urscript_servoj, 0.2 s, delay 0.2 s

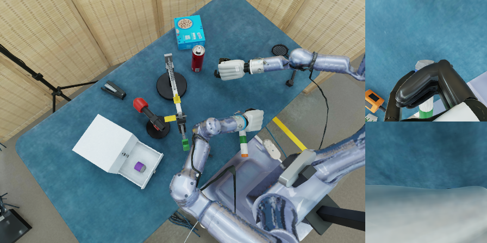R joints 29 -89 55 -73 -38 -15 -146, 511 -228 89, 34 -34 -87, 36 91 -22, 74, tips -29 81 128, -42 140 141, -31 76 72, -48 78 65, -63 79 55. L joints -68 -108 -50 -68 53 -47 122, 275 -104 73, 23 6 -97, -61 -77 -19, 35, tips 11 92 118, 31 120 140, 29 79 84, 44 75 72, 59 76 62. Camera 242 261 920, 22 -19 -96, -65 -76 0
servoj([0.4983, -1.5512, 0.9641, -1.2811, -0.6717, -0.2694, -2.5415]) # right
rq_move(77) # right
set_thumb([-0.029, 0.081, 0.128]) # right
set_index([-0.042, 0.140, 0.141]) # right
set_middle([-0.031, 0.076, 0.072]) # right
set_ring([-0.048, 0.078, 0.065]) # right
set_little([-0.063, 0.079, 0.055]) # right
servoj([-1.1848, -1.8774, -0.8745, -1.1938, 0.9205, -0.8154, 2.1327]) # left
rq_move(169) # left
set_thumb([0.011, 0.092, 0.118]) # left
set_index([0.031, 0.120, 0.140]) # left
set_middle([0.029, 0.079, 0.084]) # left
set_ring([0.044, 0.075, 0.072]) # left
set_little([0.059, 0.076, 0.062]) # left

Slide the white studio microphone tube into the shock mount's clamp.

servoj([0.4747, -1.5714, 1.0177, -1.2682, -0.7740, -0.3133, -2.4758]) # right
rq_move(63) # right
set_thumb([-0.029, 0.082, 0.128]) # right
set_index([-0.042, 0.139, 0.141]) # right
servoj([-0.9456, -1.7889, -0.8275, -1.4535, 0.8228, -0.4819, 1.9244]) # left
rq_move(255) # left
set_middle([0.028, 0.079, 0.084]) # left
